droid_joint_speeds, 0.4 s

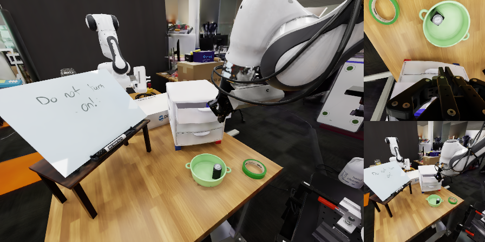R joints -11 -12 19 -146 -13 148 44, 495 37 282, 25 -16 -95, 48 88 -2, 7. Camera 272 450 532, 62 -60 -50, -70 -71 -2

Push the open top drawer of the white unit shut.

[-0.05, 0.11, 0.06, 0.06, -0.18, 0.05, 0.27, 1.00]
